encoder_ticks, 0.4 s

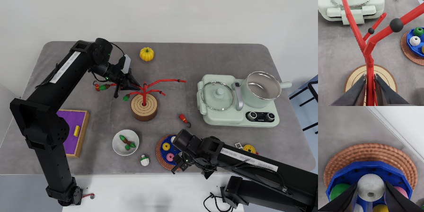R joints 53 71 40 -45 2 -167, 143 -120 53, 15 13 -98, -66 75 -1, 33. L joints -15 118 111 -71 50 76, 385 66 197, -9 -77 -64, -99 11 0, 8. Camera 0 6 770, 46 -4 -89, -1 -100 4
2652,2861,2503,1536,2068,143,33,1873,3389,3306,1237,2622,2916,8

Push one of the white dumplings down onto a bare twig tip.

2674,2851,2697,1342,2095,304,30,1868,3392,3302,1238,2594,2909,0
